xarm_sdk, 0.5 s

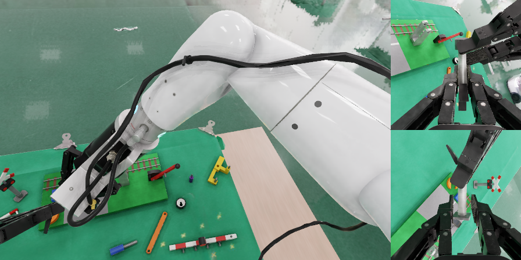R 476 109 273, 5 64 -77, 55 62 56, 25. L 450 134 269, 45 -75 -48, -39 -65 65, 12. Camera 231 -48 742, 59 -23 -77, -24 -97 9
right.set_servo_cartesian([476.5, 108.6, 273.1, 144.0, -18.7, 151.5])
right.set_gripper_position(217)
left.set_servo_cartesian([450.3, 133.9, 268.5, 126.7, -35.9, 7.4])
left.set_gripper_position(101)

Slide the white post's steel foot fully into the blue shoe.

right.set_servo_cartesian([474.4, 87.0, 297.5, 144.1, -18.8, 151.5])
right.set_gripper_position(224)
left.set_servo_cartesian([450.2, 133.9, 268.5, 126.6, -35.9, 7.4])
left.set_gripper_position(0)
